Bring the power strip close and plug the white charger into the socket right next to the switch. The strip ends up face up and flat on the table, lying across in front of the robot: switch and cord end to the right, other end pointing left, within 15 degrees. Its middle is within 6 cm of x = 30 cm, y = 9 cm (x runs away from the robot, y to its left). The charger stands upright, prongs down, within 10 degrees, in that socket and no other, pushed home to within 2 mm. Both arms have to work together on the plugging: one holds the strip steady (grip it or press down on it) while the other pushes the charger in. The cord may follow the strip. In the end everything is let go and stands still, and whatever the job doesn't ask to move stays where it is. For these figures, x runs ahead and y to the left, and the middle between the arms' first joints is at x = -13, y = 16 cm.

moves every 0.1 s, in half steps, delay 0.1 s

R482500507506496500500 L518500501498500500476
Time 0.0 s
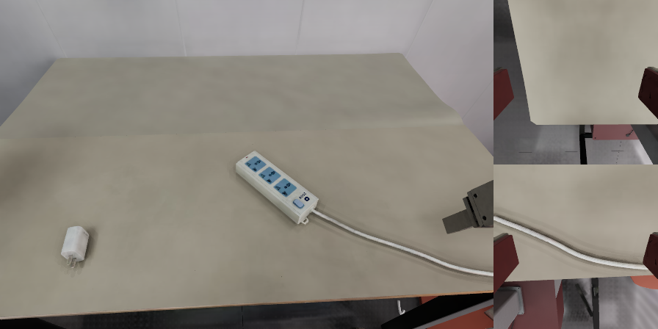C549 R587589299499596526600500501084e605576227 L371588306501600498600499506084e370565246

R469502508510492499500 L538498504500500500476
R443504517520480499500 L568500504496498500491
R421506524532470502500 L594502503492496498500
R421508522534468506500 L604504506492496498500
R427510520536468508500 L608506506490496497500
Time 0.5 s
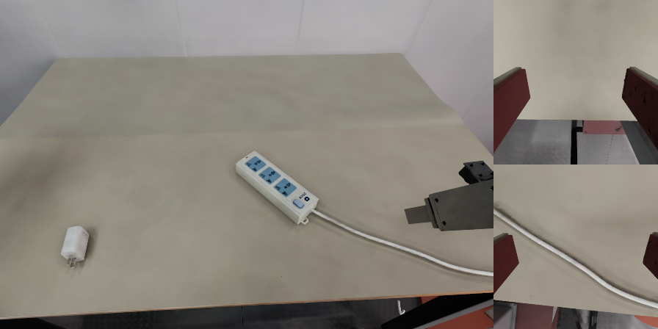C549 R572589306491589545598501519084e603579220 L386589306502600493600499509062e379564248

R429512520535466510500 L606510504490496497500
R433514516533466512500e535498418 L606510504490494499500e543484518
R433516516531466514500 L606512504488494497500e535480522
R433516518531466516500 L604514504488496497500
R433518516527470518500 L600518506490496497500
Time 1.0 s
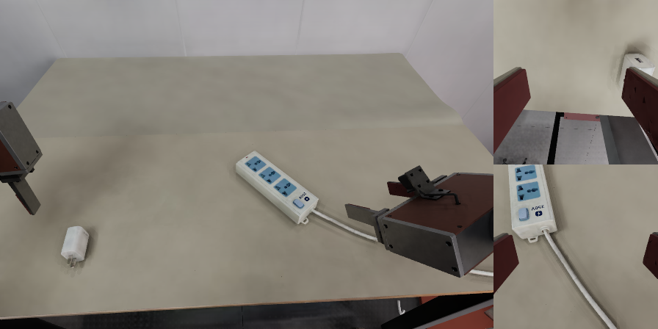C549 R549590312461566564586501551084e608580199 L413593306503598480599500516061e393560253

R433518516525470519500 L600518506492496496500e533478518
R451516511517480513500 L570516502494496498500e505484518
R470516506508490508500 L544510502
R488510503504494502500 L522504505
R500506498 L510498505e494496506
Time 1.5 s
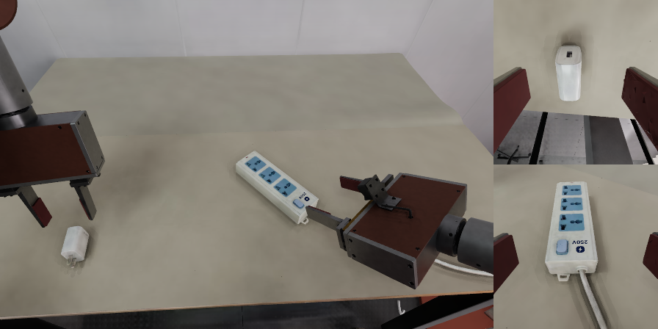C549 R535594315441549564574501567084e612579194 L431597306505596474598500519061e400556256

R504504496 L506496502e492496506
R506506496 L502498502
R506506496 L504498504
R506504496 L504498504
R504502498
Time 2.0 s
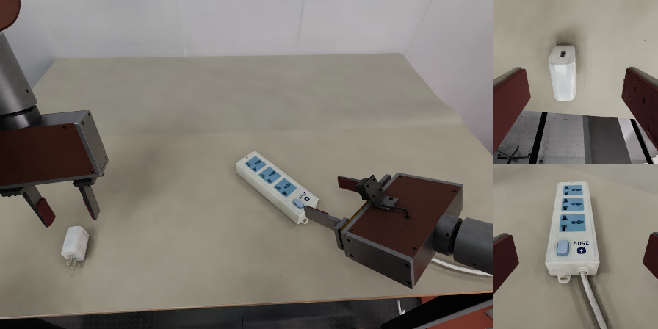C549 R535594316441549564574501568084e612579195 L432597306505596474598500519061e400556257

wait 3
R494512502 L496508492
R486524505 L493518484
R479538511498498500500 L491532477e465518486
R475546515 L489542475e457522486
R475546519 L491546479
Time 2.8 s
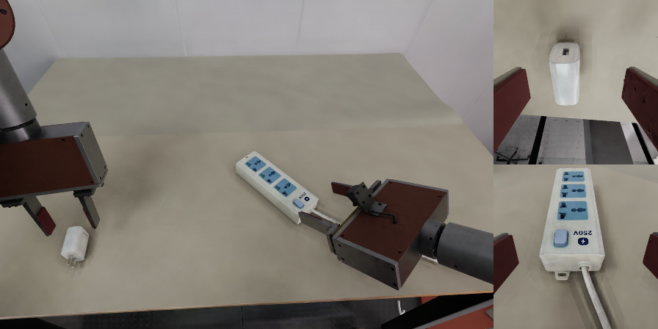C549 R533601317441550563573500568084e611579195 L431602303505597475598500519061e396559255

R477544519 L497548482
R483534515 L499536488
R489520509 L498522492e474502503
R496508504 L500510496e476496507
hold
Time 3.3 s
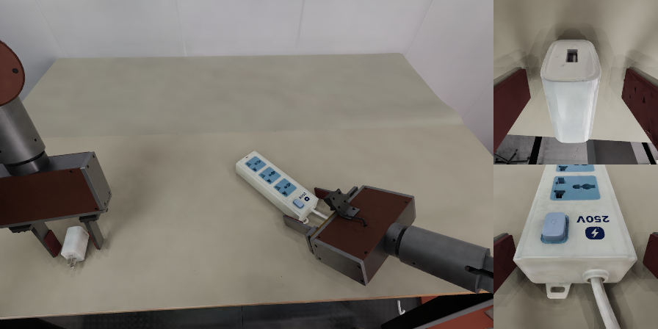C549 R529610321441550563573500568084e607581198 L430611299505597474598500519061e391563251

hold
hold
hold
R500500500500500500480 L502498500498500500479
R500500502500500500480 L502496500498500500479
R500500500500500500460 L502496500500500500460
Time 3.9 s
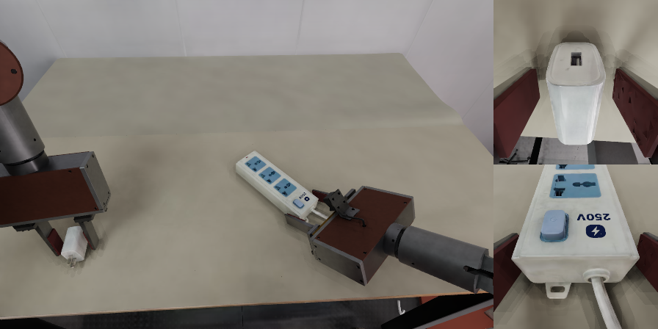C549 R529610321441550563573500568070e606581198 L430611300505597474598500519046e389563251

R500500500500500500460 L500498498500500500460e490498503
R500500500500500500460 L500500498500500500476e490498503
R500500500500500500460 L500502500500500500478
R500502500500500500460 L500500500500500500478
L500500500500500500478
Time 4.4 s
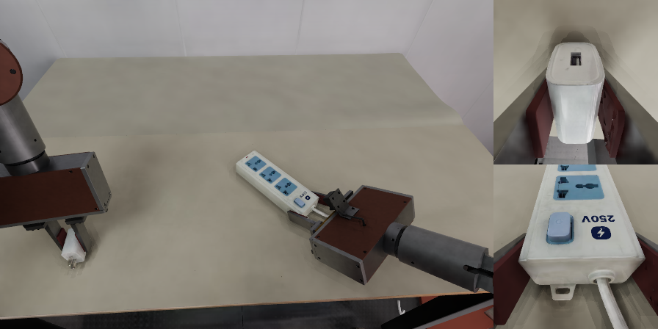C549 R528610321441550563573500568057e606581198 L431611299505596474598500519023e389562252

L502484500
L504470500
R496500496500496500490 L520450499508512500490
R492498492500494500490 L532436498516524503490e501482522
R489498485500488500490 L544442498528534502490e491488518
R483500479500482500490 L550452497536542500490
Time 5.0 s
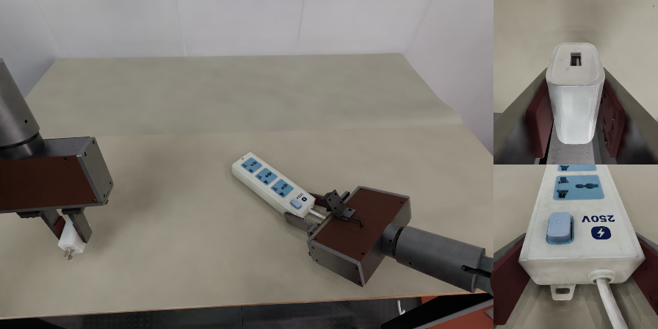C549 R526610319438550561571501571057e607580199 L436599299502598483600500507023e390560255

R483500477500480500490 L554460495538544496490
R483500477500478500490 L554468495538544494490
R485500481500476500490 L554472495537542492490
R485500481500476500490 L554476495535540488490
R485500481498478500490 L554482495535540484490
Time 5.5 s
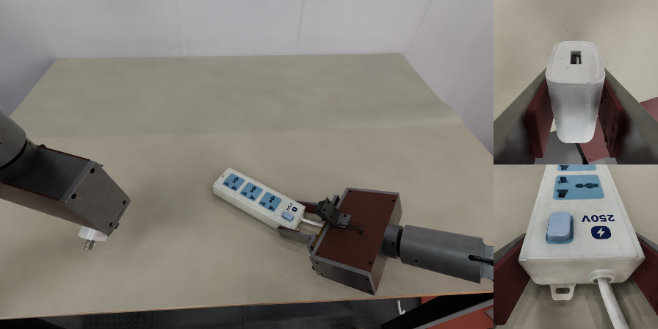C549 R521610313427550547554500584057e613579205 L451589299507598517594499466023e386561254

R485498483498478500490 L556484495535542482490e489538453
R487498483500476500490 L556484495533542480490e491548437
R487500483500476502490 L559490489529540478490
R487500483500476502490 L557492491528540474490
R487500483500476500490 L557492491526540471490e464538430
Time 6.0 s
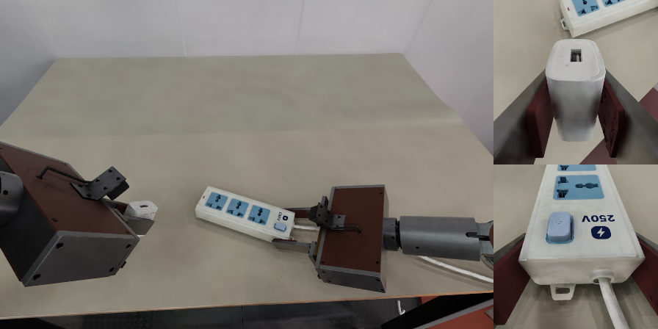C549 R517610308418549529534500594057e615577213 L467584298537584539573500432023e379568244

R485500483500478500490 L557494491524540469490e474540420
R485500483500478500490 L559494489520540467490
R485500481500476500490 L557498489518540465490
R485500479500476500490 L557498491516538463490e462506470
R483500479500476500490 L557502491512538463490e471498486
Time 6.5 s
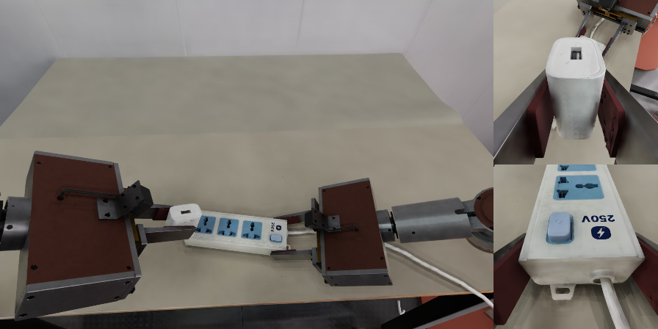C549 R514610303414550511512500599057e615576222 L483582295574558533540501408023e366573232

R481500477500476500490 L557506491508538462490
R481500479500480500490 L555512491504534462490
R483502481500484500490 L550520493502528462490e502484532
R489502485500490500490 L532532500501512480490e533514492
R492500492500494500490 L522538499494502492490
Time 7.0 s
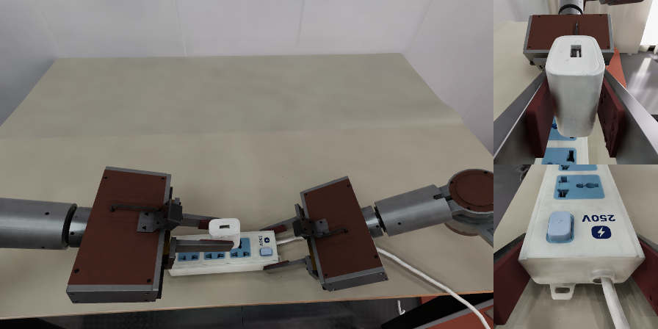C549 R510610298413550494494500600057e611575229 L497586293595529509510501400023e360570235

R496500496 L512532499
L506518498e525516477
L502512500e525518475
L504508498
L502504498
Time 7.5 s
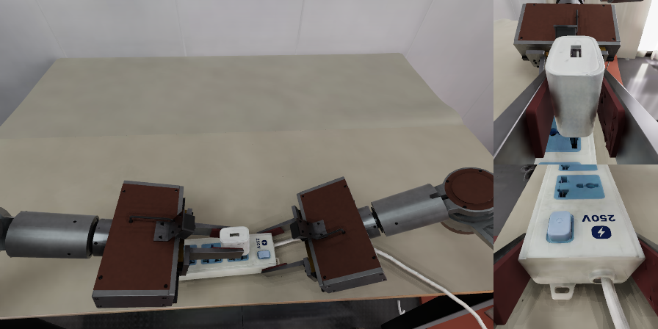C549 R509610297414550493492500600057e611575230 L499591293596526508509499400023e366574231

hold
hold
hold
L500506500
L502510500
L502512500
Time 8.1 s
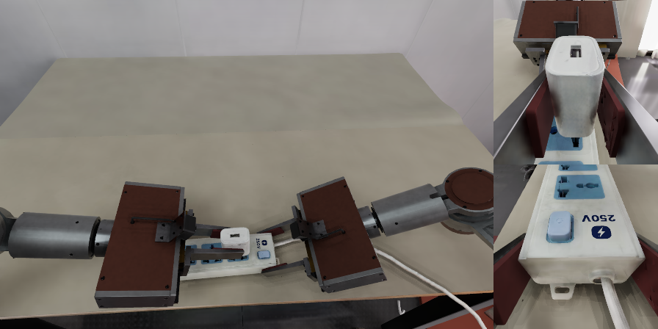C549 R509610297414550493492500600057e611575230 L500593293596526508509500400023e367574231

L502514500
L500512500e513508487
L500508500e513508487
L502506498
L500504500
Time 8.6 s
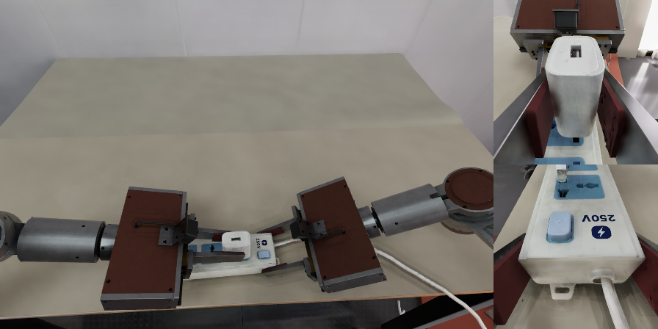C549 R509610297414550493492500600057e611575230 L500595294596526509509499400023e369575229

L500504500
L500506500
L500508500
L500508500
L500504500
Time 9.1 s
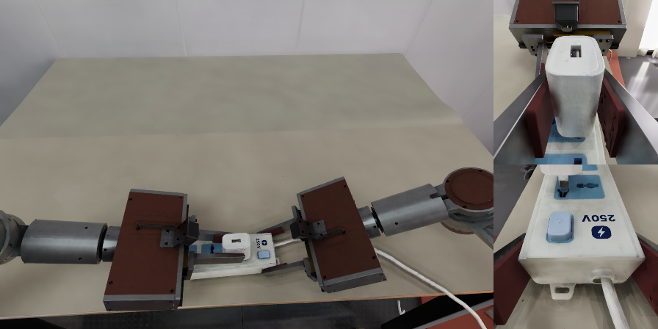C549 R509610297414550493492500600057e611575230 L500597294596526509509500400023e370575229

hold
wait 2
L500506500
L500510500
L500510500
L502510498
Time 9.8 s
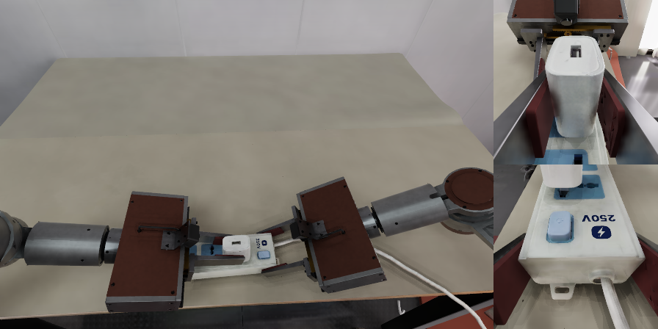C549 R509610297414550493492500600057e611575230 L500599294596526509509500400023e370576228

L502510498
L500508500
L500506500
L500506500
hold
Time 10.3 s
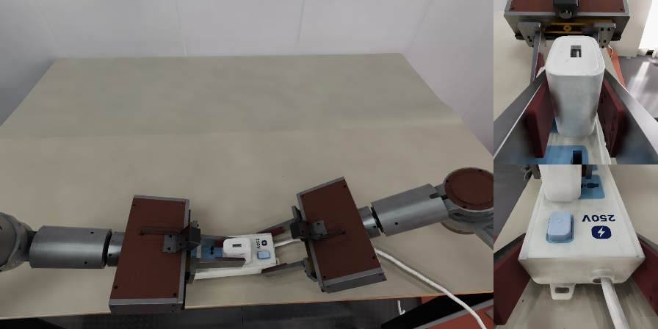C549 R509610297414550493492500600057e611575230 L500600294596526509509499400023e371576228

hold
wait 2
R502502500 L500500500500500502536
R500504500 L500500500500500502536
R500504500500500500524 L488490497502500500524
R500500500500500500524 L476482497
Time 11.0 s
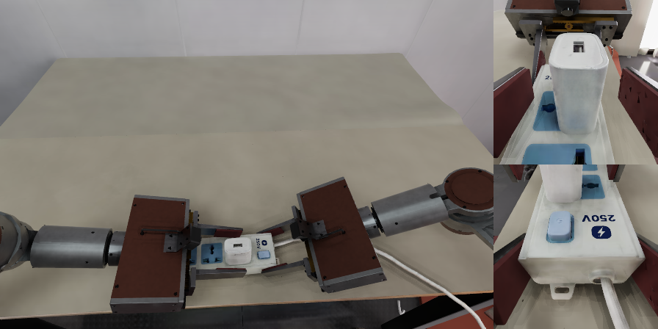C549 R509610297413550493491500600064e611575230 L499601294596526509509500400058e368575227

R500500500500500500516 L454462495
L438442495
R516480503 L434432494
R532460504 L432430494
R548434505 L448444497
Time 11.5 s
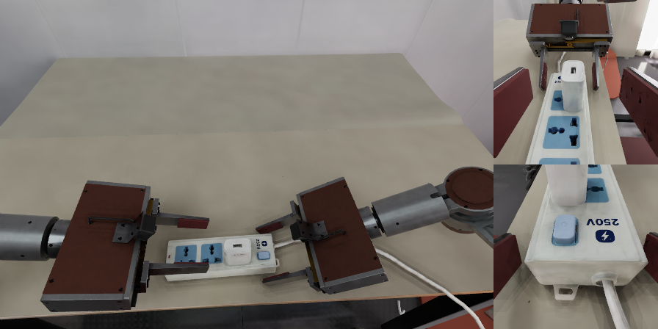C549 R510608296414550492491500600080e612575230 L486588292596526509509500400058e358573226

R566418508 L460460498e472492492
R556432507 L480480499e488498493
R540448504 L496494502
R522474503
R506496500
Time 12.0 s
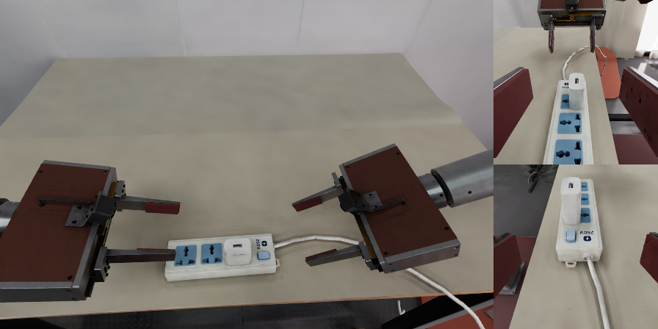C549 R523592298413550492491500600080e621570231 L479580292596526509509501400058e351571225

hold
hold
hold
hold
hold
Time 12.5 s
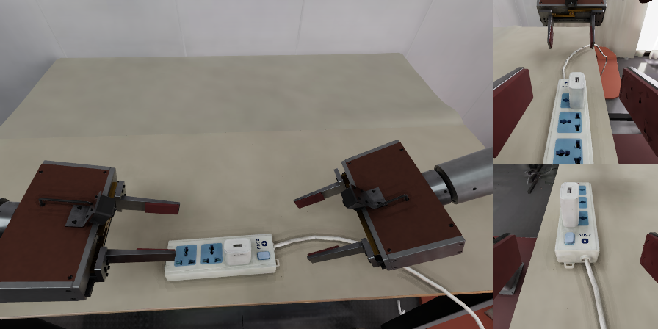C549 R523591298413549492491499600080e621570232 L479580292596526509509501400058e351571225

hold
hold
hold
hold
hold
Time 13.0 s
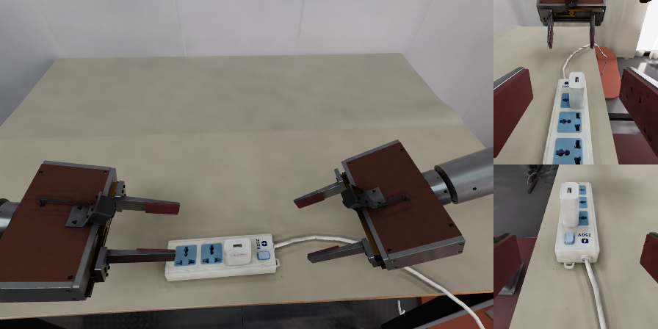C549 R523591298413549492491499600080e621570232 L479580292596526509509501400058e351571225

hold
hold
hold
hold
hold
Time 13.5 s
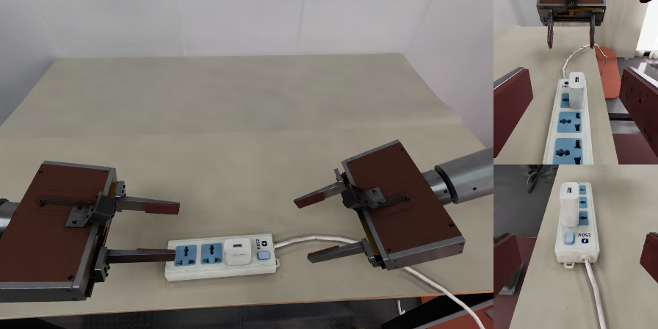C549 R523591298413549492491499600080e621570232 L479580292596526509509501400058e351571225

done
